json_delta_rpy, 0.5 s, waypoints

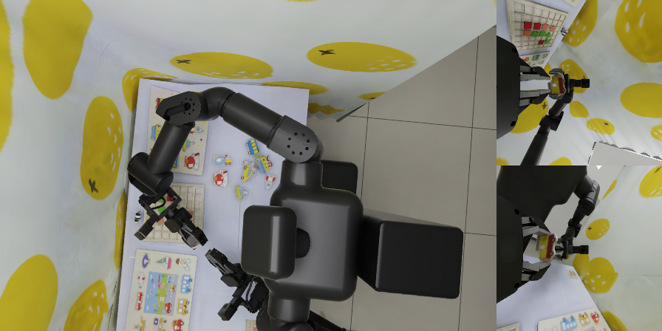R 262 77 235, -73 67 -12, 46 35 -82, 58. L 216 112 223, 76 -62 19, -48 -32 82, 21. Camera 129 -119 1473, 0 -5 -100, -100 -10 0

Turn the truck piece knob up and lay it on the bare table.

{"right": {"position": {"x": -0.2, "y": 0.5, "z": 0.3}, "grip": 0.41}, "left": {"position": {"x": 33.2, "y": -15.6, "z": 14.3}, "rotation": {"roll": 0.6, "pitch": 0.1, "yaw": -0.4}, "grip": 0.19}}
